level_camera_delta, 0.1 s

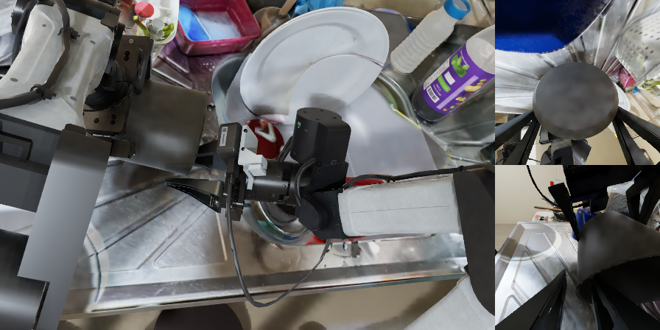R 172 626 368, -94 32 9, 5 -15 99, 35. L 98 591 417, 53 80 27, 2 -33 94, 98. Camera 695, 34 79 50, 92 -40 0

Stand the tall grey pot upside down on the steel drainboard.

R511502489495497499501 L502501492495500496459
